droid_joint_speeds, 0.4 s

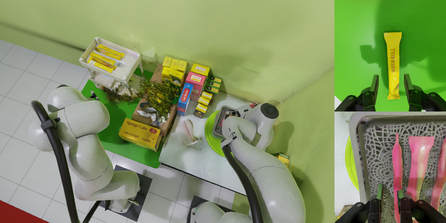R joints -23 -8 23 -143 5 135 -89, 461 -251 178, 0 0 -100, 100 -5 0, 27. L joints 23 22 26 -136 -22 154 97, 313 645 28, 1 0 -100, -45 -89 -1, 49. Camera 107 26 1134, 33 12 -93, 34 -94 0

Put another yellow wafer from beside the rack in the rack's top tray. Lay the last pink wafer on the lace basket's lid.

[0.01, -0.12, -0.02, 0.05, 0.05, -0.17, -0.04, 0.61, 0.10, 0.12, -0.10, 0.03, -0.09, 0.06, 0.11, 0.46]
